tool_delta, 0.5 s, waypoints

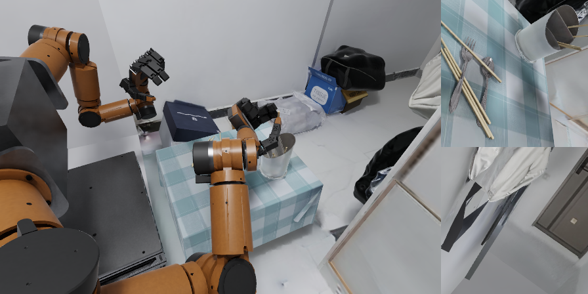R 194 481 651, 93 -29 25, 30 15 -94, 8, tips -95 -84 138, -83 -94 136, -53 -102 134, -37 -90 42, -19 -109 35. L -245 488 812, 60 50 -62, 64 -77 1, 84, tips -95 67 155, -127 154 152, -103 174 151, -37 90 43, -19 109 35. Camera 794, 0 70 72, 100 0 0

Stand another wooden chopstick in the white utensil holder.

R384461492488493480499t501500500i500500500m500499500r500500501l500500500 L500500500500500500499t501501499i500500500m499501500r500500500l500500500
